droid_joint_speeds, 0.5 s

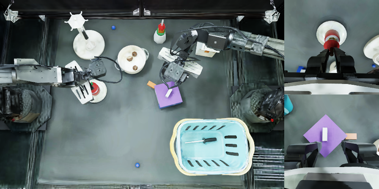R joints -31 5 21 34 68 -105, 90 -109 120, -43 25 -87, 49 87 0, 38. L joints 12 -16 46 6 43 -20, 72 196 96, 12 -24 -96, 89 45 0, 9. Camera -120 0 850, 21 0 -98, 0 -100 0

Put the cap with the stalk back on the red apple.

[0.00, 0.00, 0.00, 0.00, 0.00, 0.00, 0.38, 0.00, -0.02, 0.02, 0.00, 0.00, 0.00, 1.00]
